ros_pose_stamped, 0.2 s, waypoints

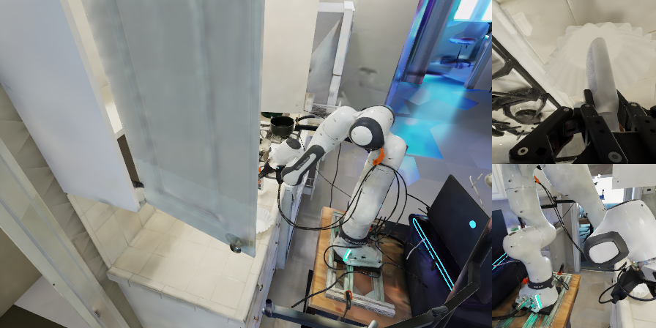R 504 -185 107, 49 -18 -85, 35 94 1, 27. Camera 230 888 1041, 25 -75 -61, -95 -31 0
pose: {position: {x: 0.5042, y: -0.1851, z: 0.1069}, orientation: {x: 0.174, y: 0.946, z: -0.046, w: 0.268}}
gripper: {position: 0.0267}

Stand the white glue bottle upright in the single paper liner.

pose: {position: {x: 0.5030, y: -0.1841, z: 0.0939}, orientation: {x: 0.165, y: 0.945, z: -0.048, w: 0.279}}
gripper: {position: 0.0000}
